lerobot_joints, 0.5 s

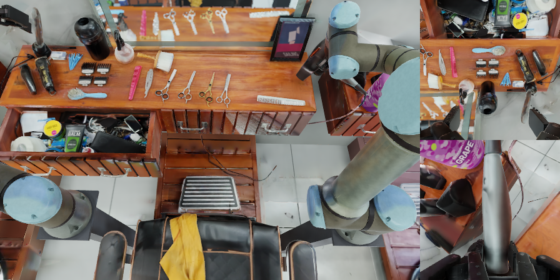R joints 88 -80 118 -145 -108 -38, 550 -443 135, 25 -32 -91, -50 77 -40, 35. L joints 72 -126 112 -104 -82 -15, 382 521 423, 48 -1 -88, 1 100 0, 88. Camera -162 24 925, 44 -1 -90, 2 -100 2
{"right_j1.pos": 87.7, "right_j2.pos": -79.9, "right_j3.pos": 118.0, "right_j4.pos": -144.8, "right_j5.pos": -108.4, "right_j6.pos": -37.6, "right_grip.pos": 40, "left_j1.pos": 71.6, "left_j2.pos": -125.7, "left_j3.pos": 112.1, "left_j4.pos": -104.4, "left_j5.pos": -82.3, "left_j6.pos": -15.1, "left_grip.pos": 100}

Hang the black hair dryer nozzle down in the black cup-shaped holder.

{"right_j1.pos": 96.1, "right_j2.pos": -72.1, "right_j3.pos": 115.8, "right_j4.pos": -148.9, "right_j5.pos": -129.7, "right_j6.pos": -18.3, "right_grip.pos": 0, "left_j1.pos": 71.6, "left_j2.pos": -125.7, "left_j3.pos": 112.1, "left_j4.pos": -104.4, "left_j5.pos": -82.3, "left_j6.pos": -15.1, "left_grip.pos": 100}
